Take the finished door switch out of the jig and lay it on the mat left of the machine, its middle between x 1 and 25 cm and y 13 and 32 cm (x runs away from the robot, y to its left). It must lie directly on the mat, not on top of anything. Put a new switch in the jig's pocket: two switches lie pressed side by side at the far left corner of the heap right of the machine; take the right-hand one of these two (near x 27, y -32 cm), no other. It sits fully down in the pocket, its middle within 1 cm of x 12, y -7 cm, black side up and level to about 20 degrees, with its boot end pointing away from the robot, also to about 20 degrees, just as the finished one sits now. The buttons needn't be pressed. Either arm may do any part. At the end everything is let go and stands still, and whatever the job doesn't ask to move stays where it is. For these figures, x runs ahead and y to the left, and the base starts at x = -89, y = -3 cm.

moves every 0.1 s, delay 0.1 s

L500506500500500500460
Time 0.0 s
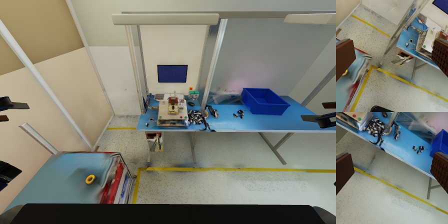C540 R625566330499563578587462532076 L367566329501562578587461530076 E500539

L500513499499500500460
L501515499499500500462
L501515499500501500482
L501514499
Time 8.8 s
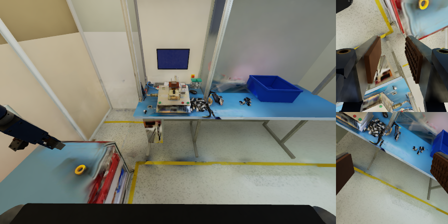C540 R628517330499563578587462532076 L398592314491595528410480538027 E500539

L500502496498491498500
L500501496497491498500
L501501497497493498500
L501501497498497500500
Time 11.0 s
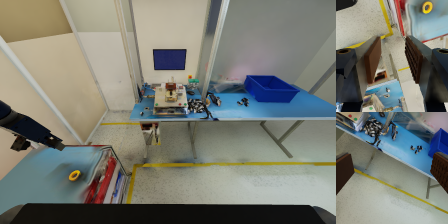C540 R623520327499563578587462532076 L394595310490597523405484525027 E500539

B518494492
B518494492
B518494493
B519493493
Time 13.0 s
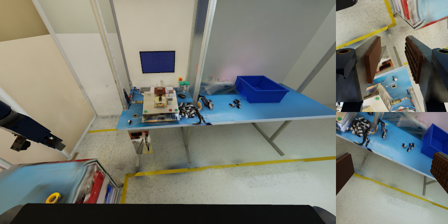C540 R623520328499563578587462532076 L395595310490597523404484525027 E500539

B519494492
B518494492
B518493492
B518493492
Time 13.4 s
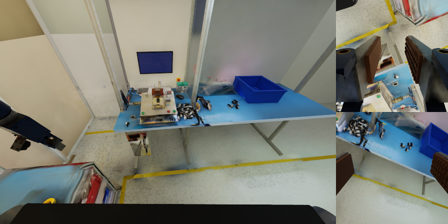C539 R628516329499563578587462531076 L400591313490597523405484525027 E500539

B518494493
B518494493
B518494493
B518494493
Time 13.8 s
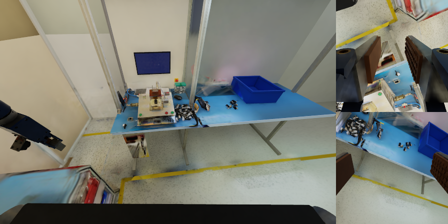C540 R624517333498563578586462533076 L396593311489597523404484523027 E500539

B518494493
B519494492
B519494492
B519494492
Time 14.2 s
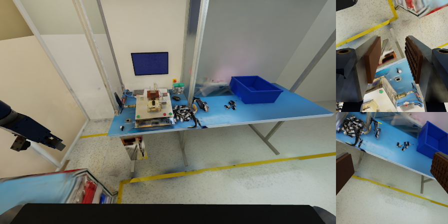C539 R628515332499563578587462532076 L399590315490597523405484525027 E500539

B518494493
B518494493
B518494493
B518494493
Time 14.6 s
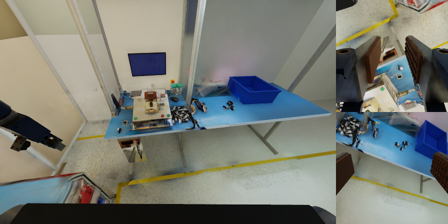C540 R627517327501563578588462529076 L398592316490597524405484527027 E500539

B518494492
B518494492
B518494492
B518494493
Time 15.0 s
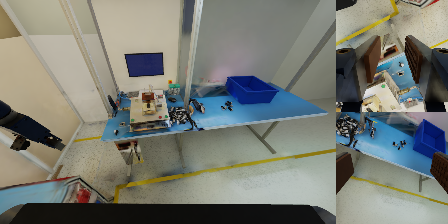C540 R629519329499563578587462532076 L400594312490597523405484525027 E500539

B519494493
B519494493
B519494493
B518494492
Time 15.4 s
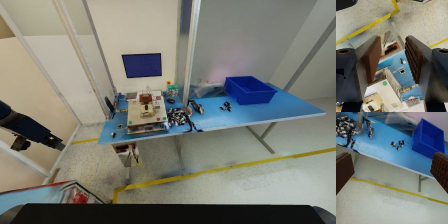C539 R625517331499563578587462531076 L396592314490597523405484525027 E500539

B518494492
B518494492
B518494493
B518494493
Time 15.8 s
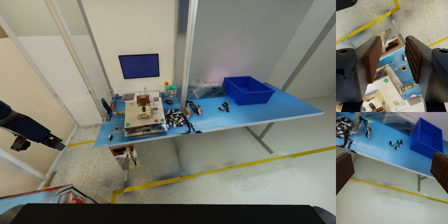C539 R624515329499563578587462532076 L396590310490597523404484524027 E500539

B518493493
B518494493
B519494492
B519494492
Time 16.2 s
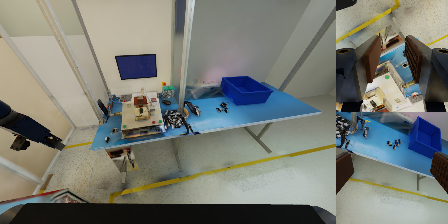C539 R626517329500563578587462531076 L397592314490597523405484526027 E500539

B519494492
B518494493
B518494493
B518494493
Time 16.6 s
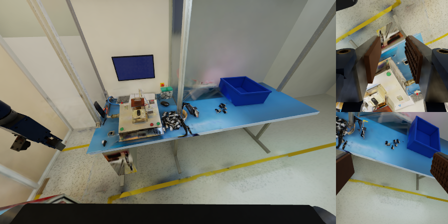C539 R620516330500563578587462531076 L392591314490597523405484525027 E500539

B518494493
B518494492
B518494492
B519494493
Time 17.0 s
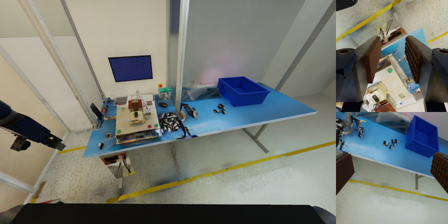C539 R628519326499563578587462531076 L400594310490597523405484525027 E500539

B519494493
B519494492
B518494493
B518494492
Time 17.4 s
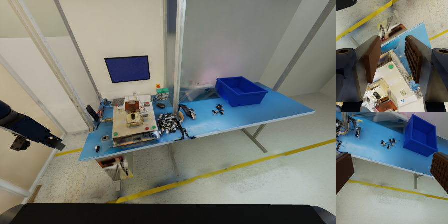C540 R625515327501563578588462530076 L397590315490597524405484527027 E500539

B518494492
B518494493
B519494493
B519494493
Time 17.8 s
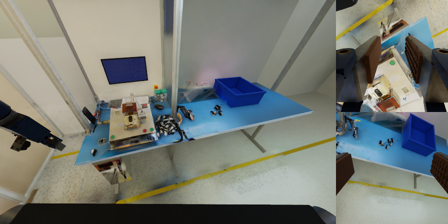C540 R625518327499563578587462532076 L396593310490597523405484525027 E500539

B519494493
B518494492
B518494492
B518494493
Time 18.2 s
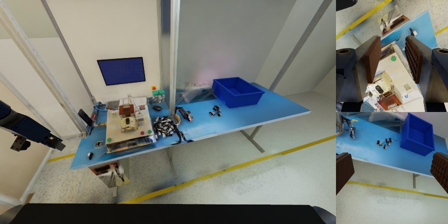C539 R621514329499563578587462532076 L392589311490597523404484525027 E500539

B518494492
B518494493
B518494493
B518494492
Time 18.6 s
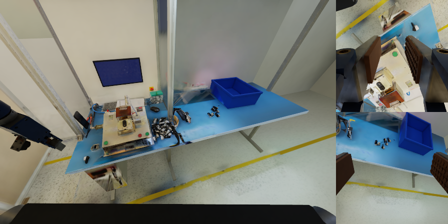C539 R626516328499563578587462532076 L397591311490597523405484525027 E500539

B519494493
B519494493
B519494492
B519494492
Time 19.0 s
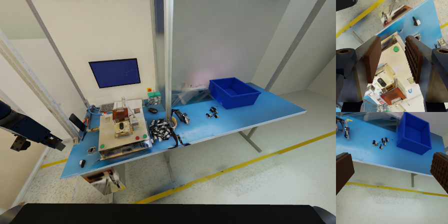C541 R622521329499563578587462532076 L394596310490597523404484524027 E500539

B518494493
B518494493
B518494493
B518494493
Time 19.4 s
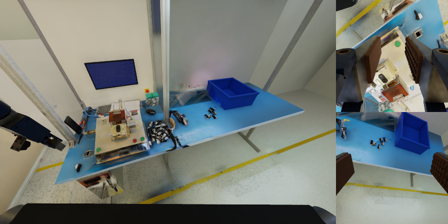C539 R626518330498563578587462532076 L398593311490597523404484524027 E500539

B518494492
B518494492
B519494492
B519494492
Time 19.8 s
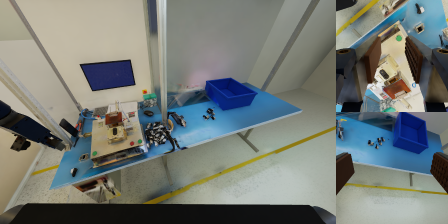C539 R629518330499563578587462532076 L400593312490597523404484525027 E500539

B519494493
B519494493
B518494493
B518494493
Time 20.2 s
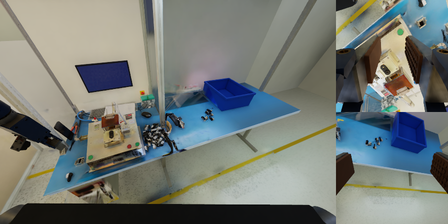C539 R626518331499563578587462532076 L398593313490597523404484525027 E500539

B518494493
B518494492
B518494492
B519495492
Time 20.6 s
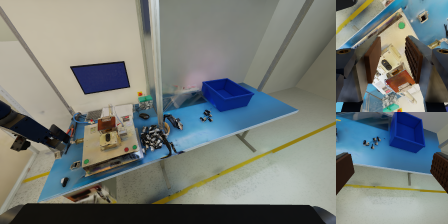C540 R626516328500563578587462531076 L398591313490597523405484526027 E500539

B519495492
B519495493
B518494493
B518494493
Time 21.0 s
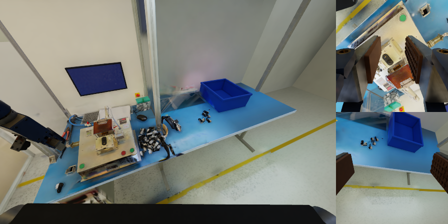C539 R625517329499563578587462532076 L396593312490597523405484525027 E500539

B518494493
B518494492
B519494492
B519494493
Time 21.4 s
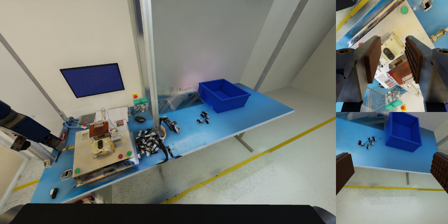C540 R626517330499563578587462532076 L397592313490597523404484525027 E500539

B519494493
B519494493
B518494492
B518494492
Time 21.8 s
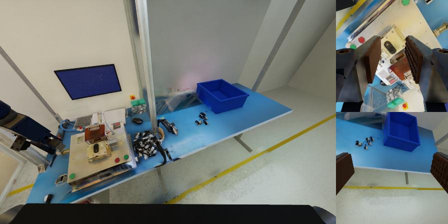C539 R628516332498563578587462532076 L400591313490597523404484524027 E500539

B518494492
B518494492
B518494493
B519495493
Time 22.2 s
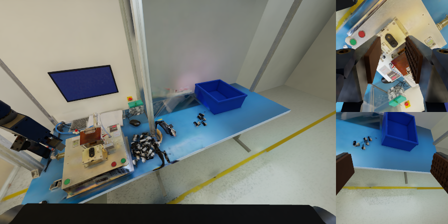C540 R626518330498563578586462533076 L398593310489597523404484523027 E500539

B519495493
B519495493
B519494493
B518494492
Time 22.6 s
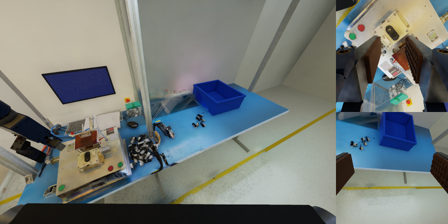C539 R627516329499563578587462531076 L398591313490597523405484525027 E500539

B513495494
B509497497
hold
hold
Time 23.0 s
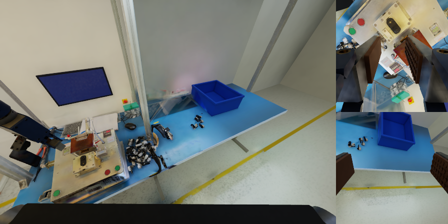C540 R626518328499563578587462532076 L398594311490597523404484525027 E500539

hold
hold
E725539
E725539
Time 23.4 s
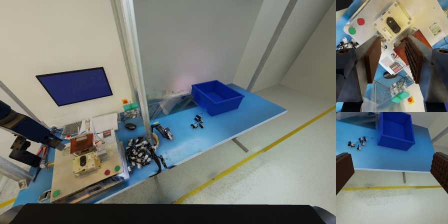C540 R626518328499563578587462532076 L398594311490597523404484525027 E505540

E679514
E609501
E537501
E505500
